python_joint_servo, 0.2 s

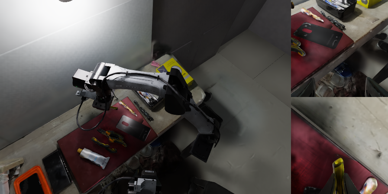R joints 17 132 127 -74 0 -2, 470 -168 110, 17 6 -98, 33 -95 0, 10. L joints -64 69 34 5 -1 -1, 167 -23 152, 40 -77 -50, -89 -46 0, 55. Camera 152 3 759, 25 -41 -88, -86 -52 0
right.servo_j([0.296, 2.306, 2.209, -1.290, -0.004, -0.038])
right.gripper.move(0.010)
left.servo_j([-1.116, 1.210, 0.602, 0.091, -0.023, -0.011])
left.gripper.move(0.055)

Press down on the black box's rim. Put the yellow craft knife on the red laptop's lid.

right.servo_j([0.325, 2.394, 2.271, -1.292, -0.010, -0.074])
right.gripper.move(0.000)
left.servo_j([-1.115, 1.081, 0.580, 0.043, -0.021, -0.011])
left.gripper.move(0.056)
